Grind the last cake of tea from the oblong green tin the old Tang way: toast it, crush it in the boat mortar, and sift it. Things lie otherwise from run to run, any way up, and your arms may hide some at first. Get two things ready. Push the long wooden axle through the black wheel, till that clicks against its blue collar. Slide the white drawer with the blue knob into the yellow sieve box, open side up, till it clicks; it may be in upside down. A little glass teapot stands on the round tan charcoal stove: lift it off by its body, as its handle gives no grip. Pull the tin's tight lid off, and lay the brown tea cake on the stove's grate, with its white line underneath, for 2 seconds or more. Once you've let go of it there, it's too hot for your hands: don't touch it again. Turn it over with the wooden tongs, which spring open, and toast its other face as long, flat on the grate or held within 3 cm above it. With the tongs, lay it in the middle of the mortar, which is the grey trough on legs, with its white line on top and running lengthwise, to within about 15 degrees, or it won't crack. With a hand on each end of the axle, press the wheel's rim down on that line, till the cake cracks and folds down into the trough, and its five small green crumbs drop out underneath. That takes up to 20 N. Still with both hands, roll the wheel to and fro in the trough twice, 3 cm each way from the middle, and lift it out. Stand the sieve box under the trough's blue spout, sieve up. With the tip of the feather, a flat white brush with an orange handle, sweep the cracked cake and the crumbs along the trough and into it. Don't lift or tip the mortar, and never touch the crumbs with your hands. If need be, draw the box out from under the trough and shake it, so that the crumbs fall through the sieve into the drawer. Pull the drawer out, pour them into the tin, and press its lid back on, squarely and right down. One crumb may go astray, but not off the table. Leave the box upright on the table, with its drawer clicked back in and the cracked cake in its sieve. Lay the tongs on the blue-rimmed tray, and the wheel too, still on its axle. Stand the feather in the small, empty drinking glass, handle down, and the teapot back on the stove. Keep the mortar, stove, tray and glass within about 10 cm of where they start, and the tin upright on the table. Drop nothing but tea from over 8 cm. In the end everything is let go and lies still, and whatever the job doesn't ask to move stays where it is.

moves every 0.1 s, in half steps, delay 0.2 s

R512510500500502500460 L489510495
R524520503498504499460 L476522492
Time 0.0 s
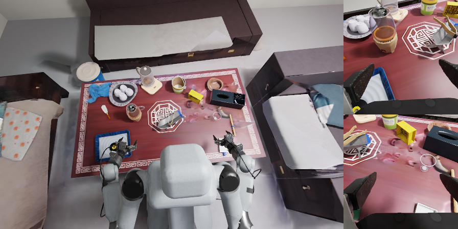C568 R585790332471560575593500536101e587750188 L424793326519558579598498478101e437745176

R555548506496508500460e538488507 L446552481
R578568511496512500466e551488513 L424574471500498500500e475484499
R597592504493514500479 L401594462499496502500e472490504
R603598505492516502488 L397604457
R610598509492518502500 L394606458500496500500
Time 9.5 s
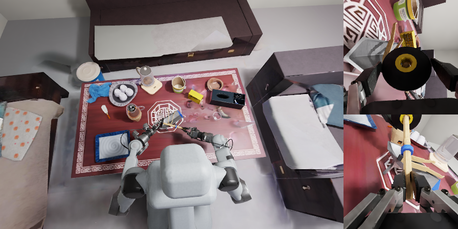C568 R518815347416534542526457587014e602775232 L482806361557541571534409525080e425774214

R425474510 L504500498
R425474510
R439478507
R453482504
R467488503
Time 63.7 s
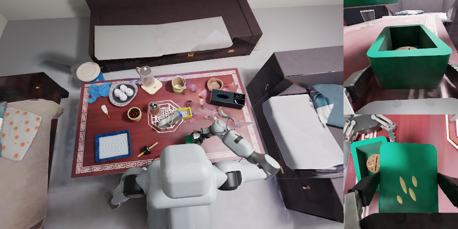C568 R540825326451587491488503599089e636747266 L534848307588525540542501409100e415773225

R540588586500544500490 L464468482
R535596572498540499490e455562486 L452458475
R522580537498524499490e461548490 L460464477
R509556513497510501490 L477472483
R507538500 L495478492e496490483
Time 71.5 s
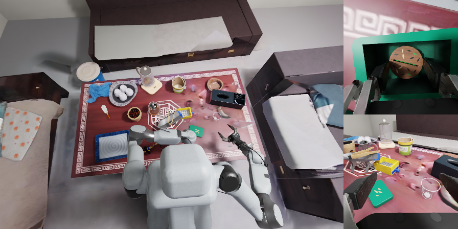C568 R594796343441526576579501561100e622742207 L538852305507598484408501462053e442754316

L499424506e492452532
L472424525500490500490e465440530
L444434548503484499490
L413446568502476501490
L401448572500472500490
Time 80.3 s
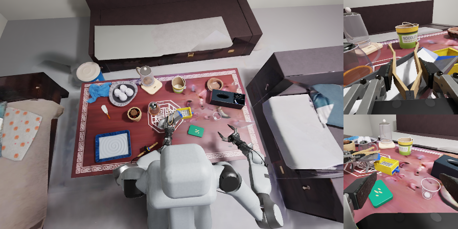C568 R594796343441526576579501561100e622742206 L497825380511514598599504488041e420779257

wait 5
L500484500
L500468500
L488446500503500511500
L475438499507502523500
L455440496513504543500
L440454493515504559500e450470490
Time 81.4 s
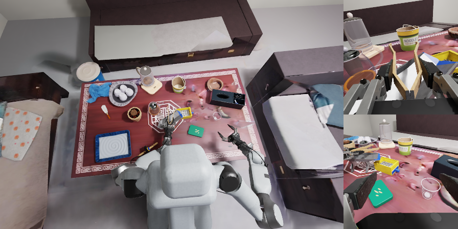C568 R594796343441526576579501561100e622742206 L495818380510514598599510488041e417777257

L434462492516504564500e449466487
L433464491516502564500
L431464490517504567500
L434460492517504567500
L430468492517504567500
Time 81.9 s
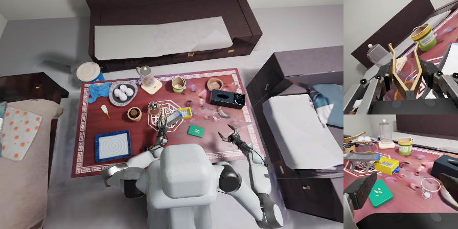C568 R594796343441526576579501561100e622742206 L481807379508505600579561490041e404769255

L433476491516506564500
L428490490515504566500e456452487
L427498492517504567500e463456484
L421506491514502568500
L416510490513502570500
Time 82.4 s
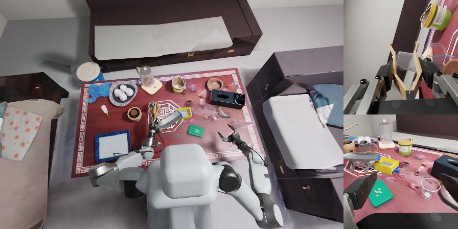C568 R594796343441526576579501561100e622742206 L465799377512495599530595501041e391756255

L421502491516504569500
L421504491517504567500e473458483
L418508491514504568500e476462478
L414510491514502568500
L415520492516502569500
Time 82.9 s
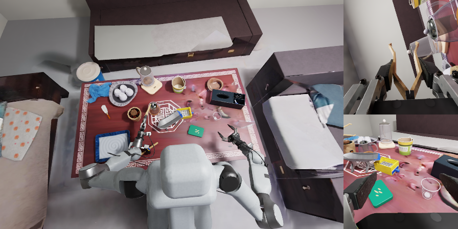C568 R594796343441526576579501561100e622742206 L448800374521490597470594516041e383746253

L424530493517502567500e513520430
L418540491515498566500e524536420
L415542492515498566500
L414540494515498566500
L414540494515498566500
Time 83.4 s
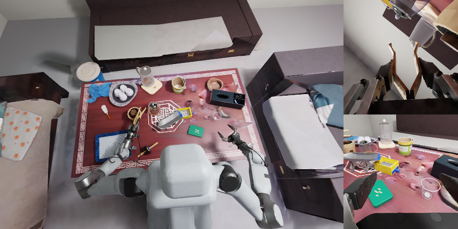C568 R594796343441526576579501561100e622742206 L432807372531491594423556531041e384746241

L423536492513498558500
L429532493513498551500e549550460
L448520496509498534500e541542472
L459514498504496519500
L482506498502498508500
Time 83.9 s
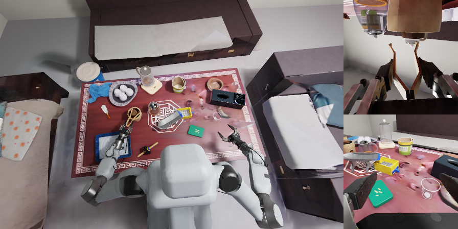C568 R594796343441526576579501561100e622742206 L417816370537496593407506537041e392755231

L494504499e509508494
Le509508494
L499504497
L499504497
L502504497
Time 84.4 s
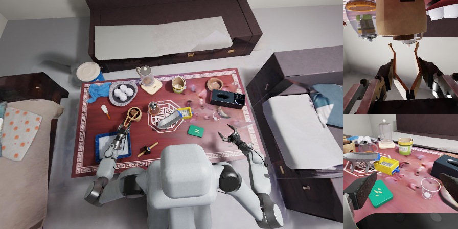C568 R594796343441526576579501561100e622742206 L413817370536496593407500536041e395758229

L502504497
L501504498
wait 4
L501512498
L501524498
L500528500
L499526502502500501500e539540501
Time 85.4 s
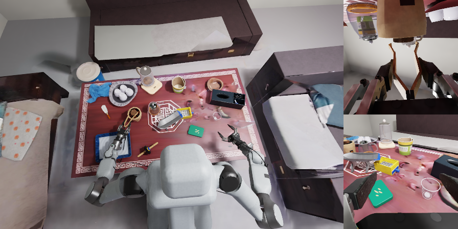C568 R594796343441526576579501561100e622742206 L413819370536497593407500536041e396759229

L495512504502500501484e532530499
L489502503500498500484
L492496502500500500488
L497498501500500500492
L497498501500498500492
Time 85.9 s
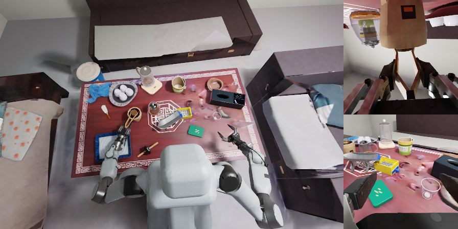C568 R594796343441526576579501561100e622742206 L413823370537497593407500537033e401765230

L496496502502498501492
hold
hold
hold
hold
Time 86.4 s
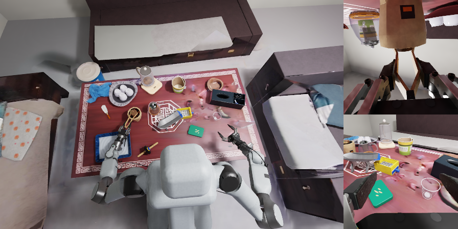C568 R594796343441526576579501561100e622742206 L413823370536497593407500536033e401765229

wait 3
L500486500
L500472500
L500464500493500484490
L500464500487498468490e517504468
L507472497482498453490e528514466
L501476498480492441490
L502484497477494439490
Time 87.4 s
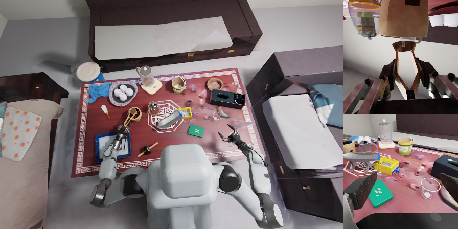C568 R594796343441526576579501561100e622742206 L413818370535498594407511535033e401763226

L508486495478494437490
L507486497478494437490
L508488498477494439490
L506488499477494439490
L507488497478496437490
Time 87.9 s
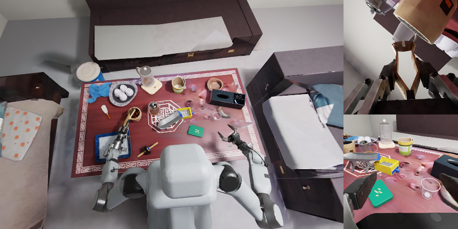C568 R594796343441526576579501561100e622742206 L412813370526500596431570519033e405764220

L507492497478496437490e502494485
L504494498477494439490
L508498498477494439490
L506496499477494439490
L507498497477496439490
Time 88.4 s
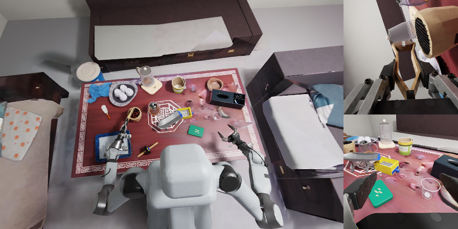C568 R594796343441526576579501561100e622742206 L411811371522507597480598497033e407764216

L506498499479496440490
L506502499479494440490
L506504499477494439490e486488500
L506504499478494437490e476484504
L508510498477496439490
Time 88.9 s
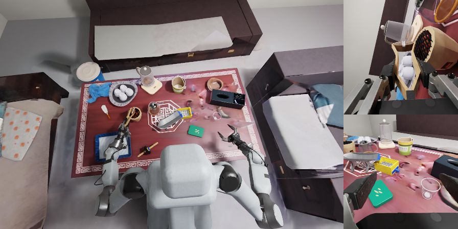C568 R594796343441526576579501561100e622742206 L411812371522515596537590478033e409765215

L509516496476496440490
L503516499478496441490
L500516500479496440490
L500518500476494440490
L500518500476494440490
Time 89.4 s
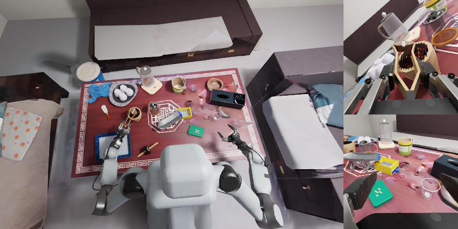C568 R594796343441526576579501561100e622742206 L411815371528520594580549466033e405763216

L502516501477494439490
L499520502485496460490
L499522502493498484490
L500524500499500494490
L502522501
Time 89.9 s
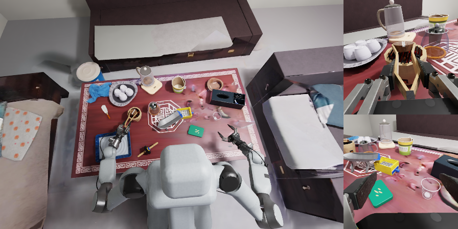C568 R594796343441526576579501561100e622742206 L410820371533523591594502465033e405764219

L500512500
L501508498
L502508497
L502508497
L502508497
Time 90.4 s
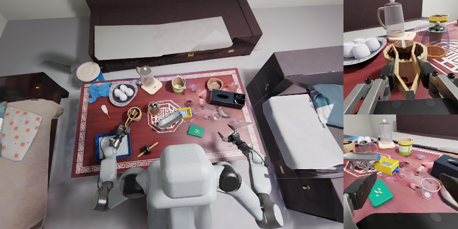C568 R594796343441526576579501561100e622742206 L410822372534522592594501465033e406765221

L502506497
L501506498
L501506498
L501504498
L499504497
L499504497
L501504498
L501504498
L499504497
L499504497
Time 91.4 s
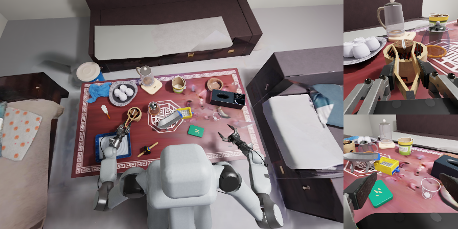C568 R594796343441526576579501561100e622742206 L410822372534522592594501465033e406765221

L501504498
L501504498
L499504497
L499504497
L501504498
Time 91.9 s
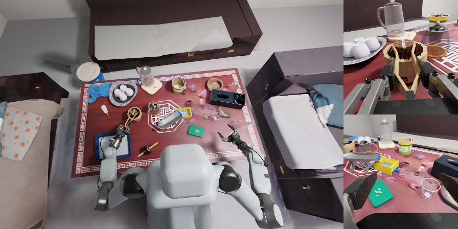C568 R594796343441526576579501561100e622742206 L410822372534522592594501465033e406765221

L501504498
L499504497
L499504497
L499504497
L499504497
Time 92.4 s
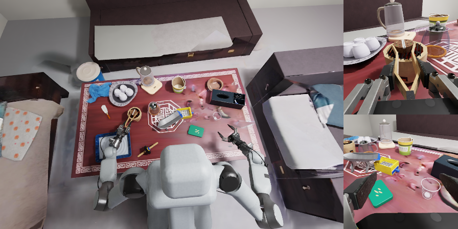C568 R594796343441526576579501561100e622742206 L410822372534522592594501465033e406765221

L501504498
L501504498
L499504497
L499504497
L512484496497504501490
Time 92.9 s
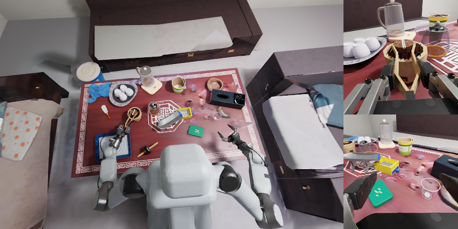C568 R594796343441526576579501561100e622742206 L410822372534522592594501465033e406765221

L525464494497506501490
L571450492499518502490
L607438494501528503490
L629444493501534503490
L633454491501536503490
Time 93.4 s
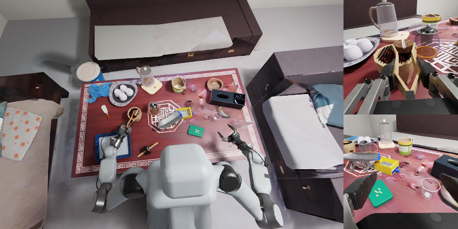C568 R594796343441526576579501561100e622742206 L416820370538525589592500461033e404763219

L636470493499536502490
L634476497501534503490
L635488495502534501490e510526537
L635496492502534501490e517532544
L625504496500532500490
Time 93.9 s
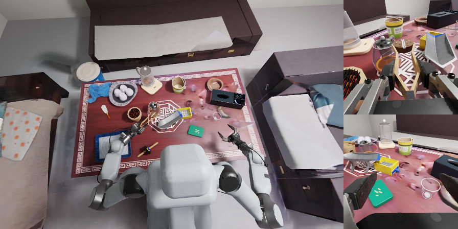C568 R594796343441526576579501561100e622742206 L452814366564530571574501433033e401762224

L617510498500530500490
L583508503502520501490
L554504503502512501490
L523496505503506499490
L508490505
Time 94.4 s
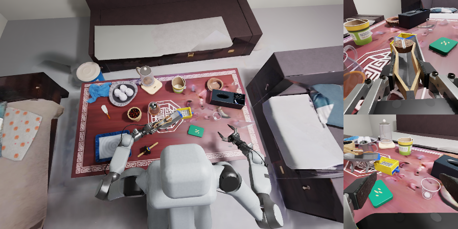C568 R594796343441526576579501561100e622742206 L480819363578532554557500418033e405769234

L500490504
L501488506
L501488506
L501488506
L502486504
L502486504
L502488504
L501490503
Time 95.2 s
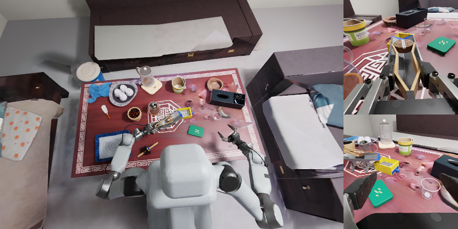C568 R594796343441526576579501561100e622742206 L481819363579532552555500417033e405769235

L501490503
L500492504
L501494503
L501494503
L501494503
L501494503
L501494503
L501494503
L499496502
hold
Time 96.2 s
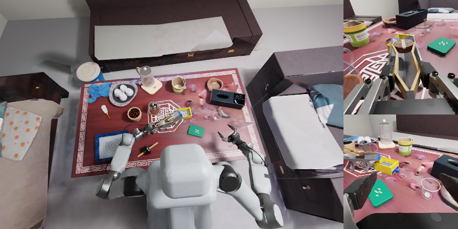C568 R594796343441526576579501561100e622742206 L482819363579532553555501417033e405769235

hold
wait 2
L500510500
L500520500
L501532498
L502536497
